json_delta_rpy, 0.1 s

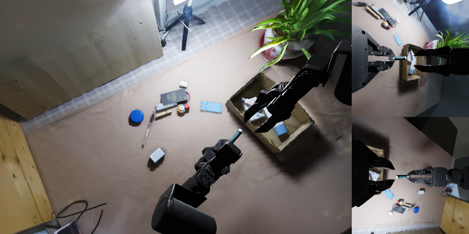R 392 -68 198, -15 48 -87, 95 31 0, 38. L 365 24 158, 22 -68 -70, -95 -31 0, 16. Camera 365 207 994, 18 -10 -98, -46 -89 0

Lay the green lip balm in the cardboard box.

{"right": {"grip": 0.36}, "left": {"position": {"x": 1.3, "y": 1.1, "z": 0.2}, "rotation": {"roll": 0.1, "pitch": 0.1, "yaw": 0.3}, "grip": 0.01}}
